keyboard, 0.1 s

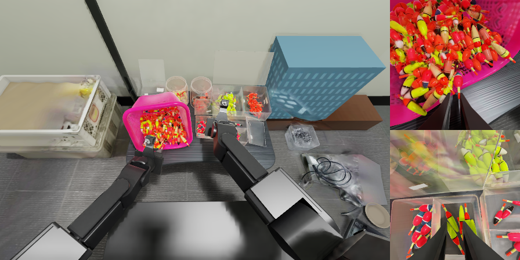R 89 610 372, -2 77 64, 99 12 -10, 20. L -139 626 263, 24 62 74, 95 1 -31, 12. Base. Camera 656, 0 87 50, 100 0 0

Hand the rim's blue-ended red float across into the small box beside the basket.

R> d2 f1 L> d1 f1
